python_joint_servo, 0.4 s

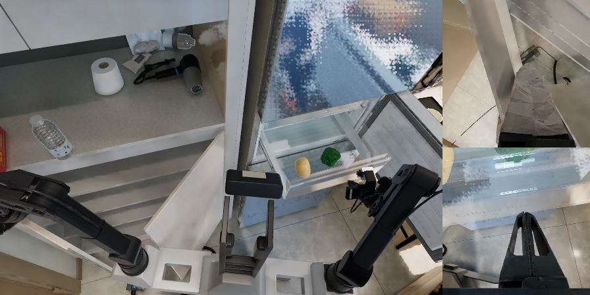R joints -31 132 -15 -74 33 -28, 341 -429 150, 79 16 -59, 19 -98 0, 0. L joints 85 110 -60 19 -15 27, 86 681 263, 27 34 -90, 80 -60 1, 0. Camera -172 42 1098, 56 4 -83, 8 -100 1
right.servo_j([-0.540, 2.297, -0.260, -1.296, 0.576, -0.483])
right.gripper.move(0.000)
left.servo_j([1.477, 1.921, -1.043, 0.328, -0.255, 0.470])
left.gripper.move(0.000)

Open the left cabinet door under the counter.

left.servo_j([1.643, 1.994, -1.130, 0.387, -0.262, 0.555])
